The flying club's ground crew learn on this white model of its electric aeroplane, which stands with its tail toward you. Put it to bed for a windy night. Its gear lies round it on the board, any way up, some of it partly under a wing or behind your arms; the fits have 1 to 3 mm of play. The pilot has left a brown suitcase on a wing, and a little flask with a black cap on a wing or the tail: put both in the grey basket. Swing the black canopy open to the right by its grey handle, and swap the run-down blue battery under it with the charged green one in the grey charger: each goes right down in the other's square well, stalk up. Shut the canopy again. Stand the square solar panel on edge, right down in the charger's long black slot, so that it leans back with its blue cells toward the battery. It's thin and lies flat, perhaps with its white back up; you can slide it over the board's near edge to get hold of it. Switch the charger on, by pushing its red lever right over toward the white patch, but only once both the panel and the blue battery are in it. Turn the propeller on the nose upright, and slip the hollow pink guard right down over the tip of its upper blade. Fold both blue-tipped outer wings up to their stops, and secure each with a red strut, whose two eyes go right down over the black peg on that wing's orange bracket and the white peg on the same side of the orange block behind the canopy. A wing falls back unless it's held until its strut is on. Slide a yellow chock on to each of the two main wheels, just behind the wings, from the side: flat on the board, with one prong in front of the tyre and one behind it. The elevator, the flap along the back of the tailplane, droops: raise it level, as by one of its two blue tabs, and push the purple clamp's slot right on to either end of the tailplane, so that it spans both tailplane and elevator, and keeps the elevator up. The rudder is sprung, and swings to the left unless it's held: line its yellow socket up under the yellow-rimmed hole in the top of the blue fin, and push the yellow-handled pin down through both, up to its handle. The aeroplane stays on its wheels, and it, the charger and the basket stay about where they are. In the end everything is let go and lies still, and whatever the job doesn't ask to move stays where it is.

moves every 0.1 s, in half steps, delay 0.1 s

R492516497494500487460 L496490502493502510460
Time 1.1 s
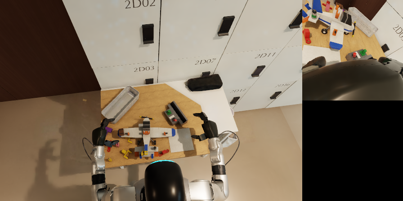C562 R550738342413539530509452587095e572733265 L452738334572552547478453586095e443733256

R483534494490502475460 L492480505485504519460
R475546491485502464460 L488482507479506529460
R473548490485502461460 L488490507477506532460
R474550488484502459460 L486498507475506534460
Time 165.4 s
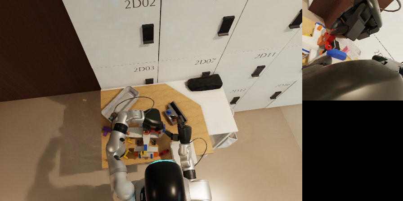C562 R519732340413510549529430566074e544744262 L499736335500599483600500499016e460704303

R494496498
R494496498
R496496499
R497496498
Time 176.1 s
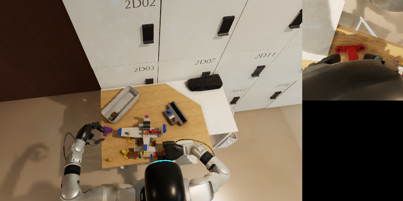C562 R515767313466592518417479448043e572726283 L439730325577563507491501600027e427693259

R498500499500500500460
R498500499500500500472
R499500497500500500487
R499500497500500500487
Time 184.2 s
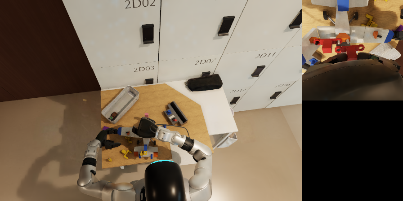C562 R486734334482593532402483496017e554720302 L454754330599516506487550585073e432715271

R490506501 L514446500
R478514500 L519446500
R472520503 L526446500
R473522504 L531448501
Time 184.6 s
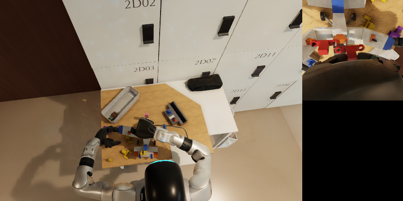C562 R484735333482593532402482495017e552721302 L456745330599516507486551585073e430711269

R485514505 L523464501
R495508504 L523470501
R499502504 L522474503
L523472501
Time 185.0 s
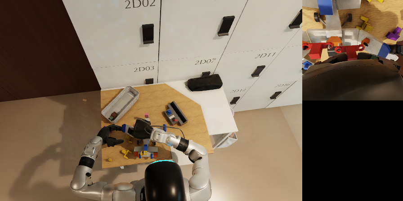C562 R481738333482593532402483496017e549721302 L460740330599515507487551585073e429708269

L516478501
L513480502
L513484502
L515484503
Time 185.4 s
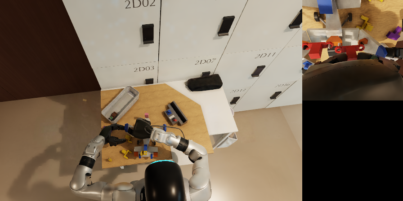C562 R481738334482593532402483496017e549721302 L463737330599515506487551585073e429707269

L513484502
L513484502
L512486500
L507488500
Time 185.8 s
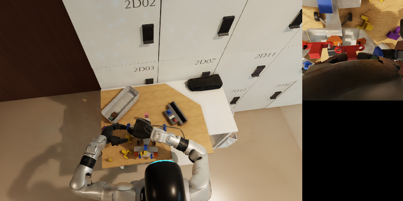C562 R481738334483593532402483496017e549721302 L466736330599515507486551585073e429707269

L504490501
L503490502
L503490502
L503490502
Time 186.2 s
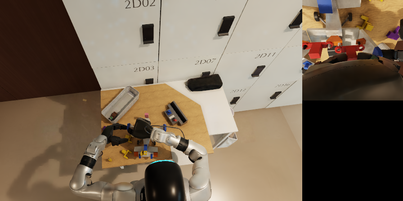C562 R481738334483593532402483496017e549721302 L466736330598516507486551585073e429706269

L503490502
L503492502
L502492501
L502494501
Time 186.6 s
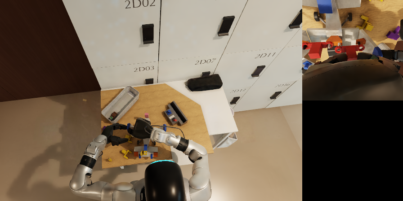C562 R481738334483593532402483496017e549721302 L466735330599516507486551585073e428706269

L503496499
hold
hold
hold
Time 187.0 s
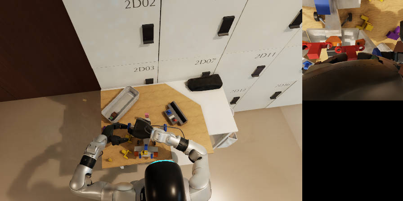C562 R481738334483593532402483496017e549721302 L466734330599515507486550585074e428706269

hold
R501502498
R501504498
R501510498
R501516498
R501516498
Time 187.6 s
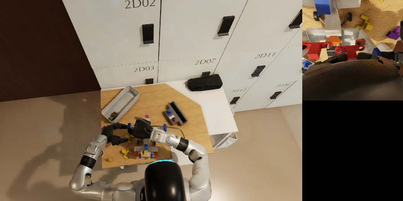C562 R481738334482593533402483496017e549721302 L466735330599515507486550585074e428706269

R501516498
R501518498
R501520498
R499522497
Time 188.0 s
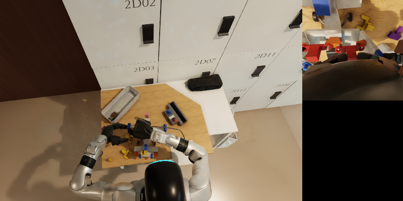C562 R481740334482593533402483496017e549722302 L466735330599515507486550585074e428706269

R498522496
R498518496
R498512496
R501510496
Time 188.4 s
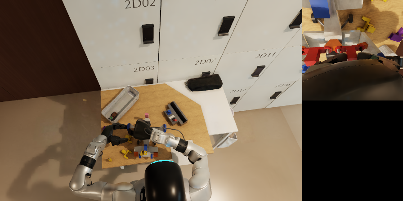C562 R481742334483593533402483496017e549723301 L466735330599516507486551585074e428706269

R501508496
R501508496
R500500500500500500490
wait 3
R500500500500500500521
R500500500500500500521
R500502500500500500517
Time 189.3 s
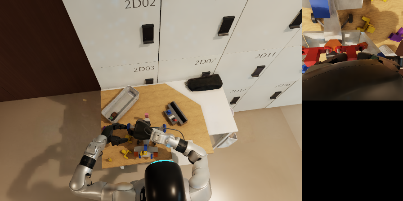C562 R481742334482593533402483496019e549723301 L466735330599515507486551585074e428706269

R500502500500500500511
R500500500500500500508
R501502498500500500506
R501500498500500500506
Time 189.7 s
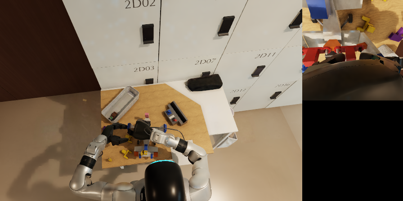C562 R481742334482593533402483496026e549723301 L466735330599515507486550585074e428706269

R501500498500500500505
R501500498500500500505
R503478495498500499505 L484490499
R505454492497500501505 L468478498
R516444498487510506500 L460466500
